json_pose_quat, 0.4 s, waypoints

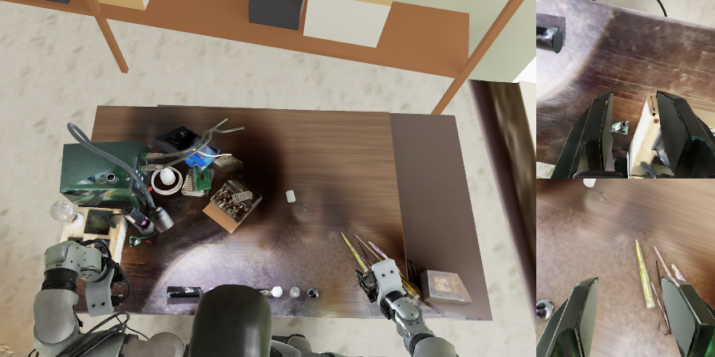R 235 -270 143, 71 34 -61, 42 -91 -1, 43. L 165 325 132, -7 -3 -100, -22 97 -1, 31. Camera 21 -31 1145, 40 1 -92, 7 -100 2
{"right": {"position": [0.235, -0.270, 0.143], "rotation": [0.100, -0.878, -0.189, -0.429], "gripper": 0.043}, "left": {"position": [0.165, 0.325, 0.132], "rotation": [0.039, 0.112, -0.993, 0.008], "gripper": 0.031}}

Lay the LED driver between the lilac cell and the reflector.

{"right": {"gripper": 0.044}, "left": {"position": [0.152, 0.366, 0.141], "rotation": [0.033, 0.232, -0.972, 0.007], "gripper": 0.032}}
